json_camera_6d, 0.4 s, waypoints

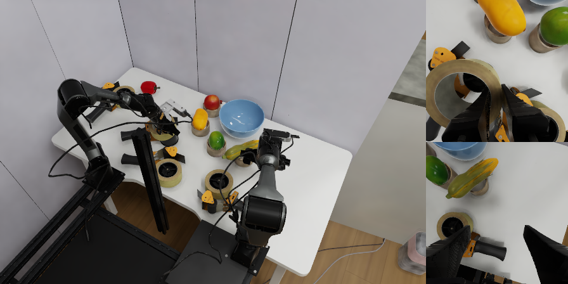R 176 72 1166, 7 28 96, 97 19 -13, 89. L -178 -51 1361, 24 36 90, 76 51 -40, 19. Camera 1144, 1 -63 -77
{"right": {"position": [0.176, 0.072, 1.166], "rotation": [0.220, -0.939, 0.263, 0.973, 0.192, -0.128], "gripper": 0.089}, "left": {"position": [-0.178, -0.051, 1.361], "rotation": [0.605, -0.782, 0.153, 0.761, 0.510, -0.401], "gripper": 0.019}}

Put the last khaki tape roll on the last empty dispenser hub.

{"right": {"position": [0.176, 0.073, 1.166], "rotation": [0.221, -0.939, 0.263, 0.973, 0.193, -0.129], "gripper": 0.089}, "left": {"position": [-0.174, -0.052, 1.356], "rotation": [0.608, -0.785, 0.117, 0.748, 0.517, -0.417], "gripper": 0.000}}
